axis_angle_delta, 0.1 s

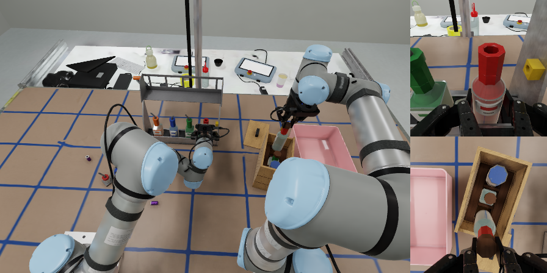R 497 -387 291, -2 -1 -100, -3 100 -1, 29. L 616 -51 95, 89 -2 -47, -2 -100 0, 46. Camera -110 -63 949, 63 1 -78, 4 -100 1

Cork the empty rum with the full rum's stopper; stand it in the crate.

right position: 0.0 0.0 -2.3; rotation: 0.31 0.88 -0.36 0.2; gripper: 0.0
left position: 0.1 0.1 -1.2; rotation: -0.29 -0.92 -0.27 0.1; gripper: 0.6
